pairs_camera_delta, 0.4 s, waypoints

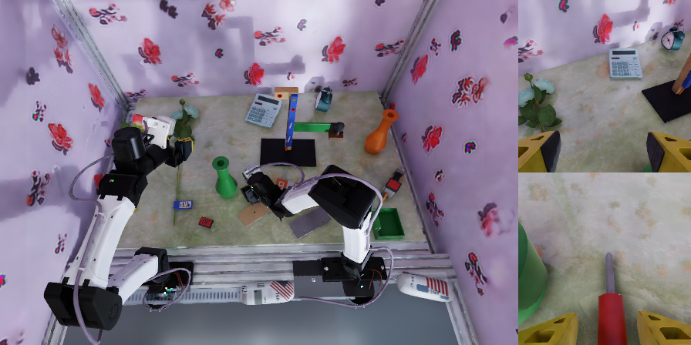R -30 48 1047, -42 -23 88, 83 -49 27, 38. L -233 -101 821, 40 -54 74, 91 35 -23, 58. Camera 942, -2 -51 -86

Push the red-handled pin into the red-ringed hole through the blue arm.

R: position x=+0 y=+0 z=+0 grip=-33 | L: position x=+0 y=+0 z=+0 grip=-1
